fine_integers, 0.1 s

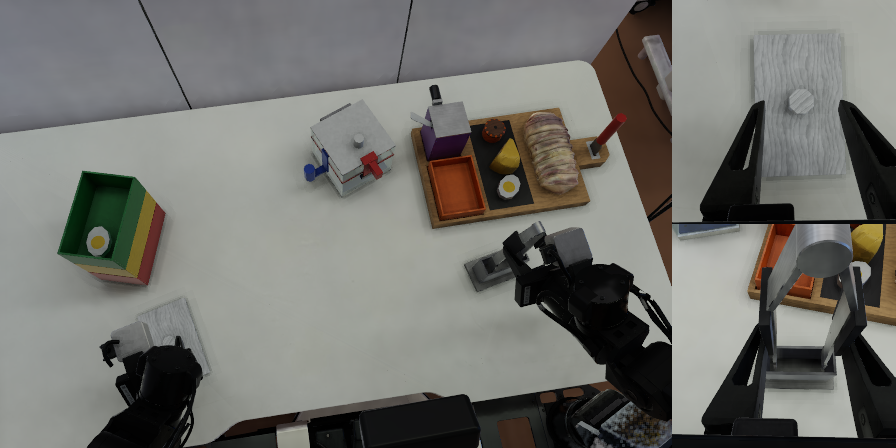R 261 -240 149, 84 19 -51, 21 -98 -1, 46. L 201 312 72, 66 16 -73, 24 -97 1, 50. Camera 71 65 922, 32 -5 -95, -15 -99 0
26085,-23991,14937,-26151,-2748,-14966,4561,20136,31185,7216,-28296,-3459,-11124,4998

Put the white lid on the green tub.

26162,-24084,16265,-25961,-2611,-15294,4250,19864,31064,6541,-28241,-3686,-11004,4958
